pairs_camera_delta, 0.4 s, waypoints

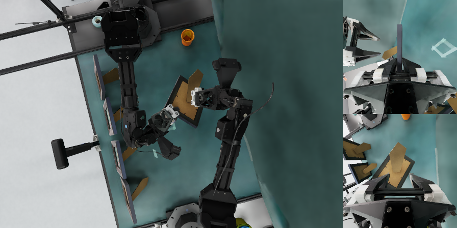R 113 -63 712, -31 -18 93, 95 -3 31, 65. L 16 -11 742, 62 -46 63, -44 46 77, 13. Camera 940, 0 -4 -100

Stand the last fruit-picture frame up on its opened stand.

R: position x=+9 y=+36 z=-38 rotation rx=+2.3 ry=+2.5 rz=-0.7 grip=+1 | L: position x=-28 y=-1 z=-60 rotation rx=-11.3 ry=-29.6 rz=+12.2 grip=-13
